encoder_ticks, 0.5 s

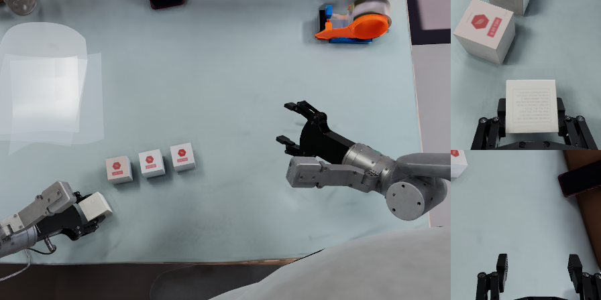R joints 49 64 -106 -113 14 10 -25, 385 -123 167, 71 54 -46, 67 -31 68, 60. L joints -58 62 122 -72 -51 -25 -27, 333 282 30, 25 -66 -70, -93 -36 0, 43. Camera 137 48 985, 27 -6 -96, -21 -98 0
2607,2778,842,760,2202,2163,1761,60,1394,2752,3431,1227,1464,1759,1742,43

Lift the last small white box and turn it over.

2592,2759,845,770,2220,2122,1747,60,1330,2821,3423,1144,1449,1825,1680,0
